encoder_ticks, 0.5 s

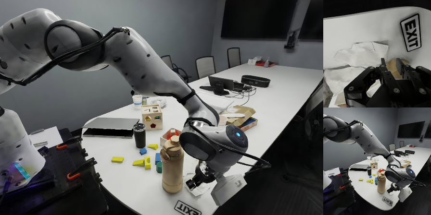R joints -33 61 -13 -81 35 125 -149, 501 -396 69, 3 34 -94, -99 13 1, 30. Camera 125 -645 640, 57 69 -44, 76 -65 -2
1676,2746,1895,1122,2443,3470,355,30

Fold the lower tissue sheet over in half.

1651,2789,1933,1148,2425,3502,371,31
